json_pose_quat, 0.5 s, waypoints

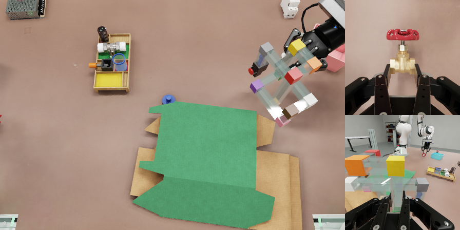R 431 -308 201, -41 80 -44, 89 46 1, 24. L 342 577 66, 2 -44 -90, -100 -5 0, 41. Camera 20 -6 834, 40 -1 -92, -1 -100 1
{"right": {"position": [0.431, -0.308, 0.201], "rotation": [0.450, -0.436, -0.728, -0.279], "gripper": 0.024}, "left": {"position": [0.342, 0.577, 0.066], "rotation": [0.156, 0.708, -0.670, 0.161], "gripper": 0.041}}

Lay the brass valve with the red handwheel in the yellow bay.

{"right": {"gripper": 0.000}, "left": {"position": [0.424, 0.383, 0.101], "rotation": [0.149, 0.702, -0.679, 0.155], "gripper": 0.001}}
